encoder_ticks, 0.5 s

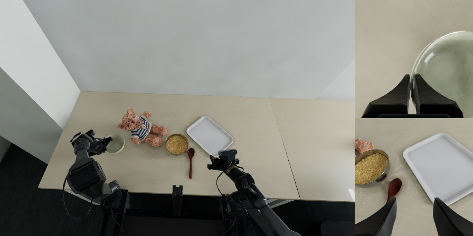R joints 28 33 -12 4 18 11, 191 -206 157, 72 36 -60, 29 -93 -21, 44. L joints 35 78 -38 -18 45 7, 226 398 101, 27 -5 -96, 60 -77 21, 5. Camera -179 -21 1050, 56 2 -83, 5 -100 1
2371,2425,1917,2090,2256,2172,44,2445,2930,1615,1849,2559,2126,5

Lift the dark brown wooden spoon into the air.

2577,2962,1616,2015,2463,2515,36,2190,2712,1842,1832,2549,2111,0
